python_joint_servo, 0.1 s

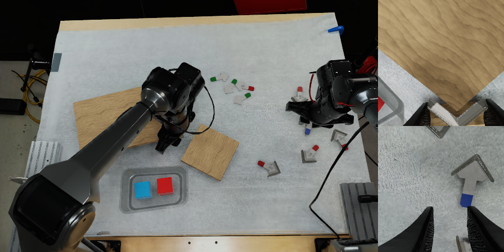R joints 4 92 -58 54 -4 3, 321 -247 63, 8 6 -99, -23 -97 -8, 29. L joints -32 99 -74 70 -1 -102, 289 90 83, 1 0 -100, 87 -50 1, 44. Camera 18 48 837, 36 2 -93, -1 -100 -2
right.servo_j([0.070, 1.609, -1.004, 0.949, -0.074, 0.056])
right.gripper.move(0.029)
left.servo_j([-0.560, 1.732, -1.291, 1.213, -0.021, -1.784])
left.gripper.move(0.044)

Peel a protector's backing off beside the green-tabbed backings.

right.servo_j([0.062, 1.616, -1.022, 0.998, -0.038, 0.134])
left.gripper.move(0.000)
